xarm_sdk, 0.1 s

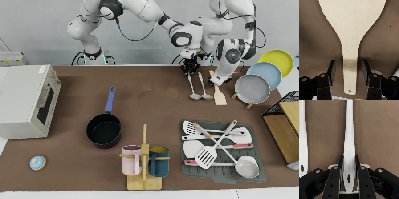R 250 258 17, 23 5 -97, 8 -100 -3, 20. L 332 425 20, -30 16 -94, -2 -99 -17, 48. Camera 1056 -53 883, -58 4 -82, 3 100 2
right.set_servo_cartesian([249.9, 257.6, 16.8, -178.4, -13.5, 4.5])
right.set_gripper_position(195)
left.set_servo_cartesian([331.6, 425.3, 20.4, -170.0, 17.1, 1.9])
left.set_gripper_position(466)

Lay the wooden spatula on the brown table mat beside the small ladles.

right.set_servo_cartesian([249.1, 255.6, 17.9, -178.5, -13.4, 4.5])
right.set_gripper_position(3)
left.set_gripper_position(472)
